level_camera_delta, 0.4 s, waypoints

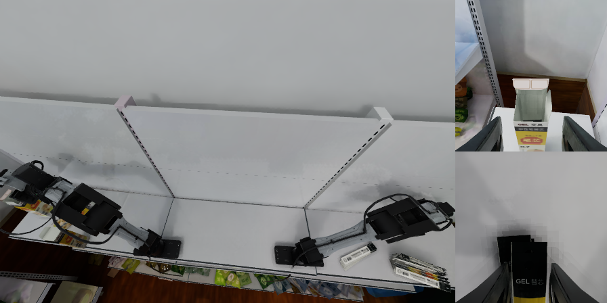R 795 853 217, 28 96 1, 3 0 -100, 32. L -817 617 294, -96 28 0, 0 0 100, 45. Camera 882, 0 78 62, 100 0 0

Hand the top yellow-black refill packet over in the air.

R500500500500500501488 L500500500500500500501
